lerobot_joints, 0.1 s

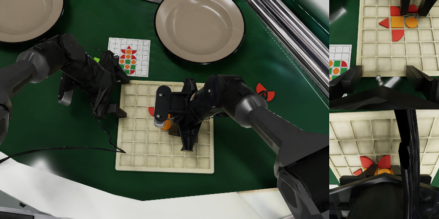R joints 32 114 -68 26 43 -79, 297 -32 24, 0 31 -95, -100 -6 -2, 24. L joints -14 116 -67 -43 46 -80, 344 98 22, 4 -50 -86, -100 -9 0, 76. Camera -7 -1 865, 37 0 -93, 12 -99 5
{"right_j1.pos": 31.6, "right_j2.pos": 114.5, "right_j3.pos": -68.5, "right_j4.pos": 26.4, "right_j5.pos": 43.1, "right_j6.pos": -79.1, "right_grip.pos": 28, "left_j1.pos": -14.3, "left_j2.pos": 115.5, "left_j3.pos": -66.6, "left_j4.pos": -42.9, "left_j5.pos": 46.3, "left_j6.pos": -79.5, "left_grip.pos": 91}

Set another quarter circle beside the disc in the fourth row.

{"right_j1.pos": 31.9, "right_j2.pos": 114.6, "right_j3.pos": -67.9, "right_j4.pos": 25.9, "right_j5.pos": 43.0, "right_j6.pos": -78.5, "right_grip.pos": 13, "left_j1.pos": -14.4, "left_j2.pos": 117.4, "left_j3.pos": -65.8, "left_j4.pos": -42.7, "left_j5.pos": 46.0, "left_j6.pos": -80.0, "left_grip.pos": 91}
